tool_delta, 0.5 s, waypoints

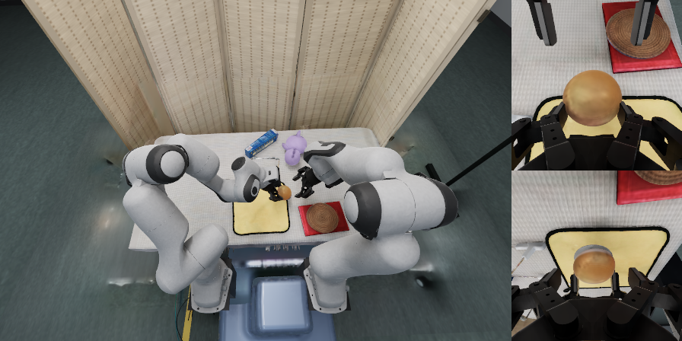R 178 1000 532, -57 82 -3, 3 -2 -100, 84. L 105 1042 530, 56 83 3, 4 1 -100, 60. Camera 1135, -1 85 53, 100 1 0

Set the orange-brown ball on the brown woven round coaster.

R498498546501499498501 L501500500500501500460
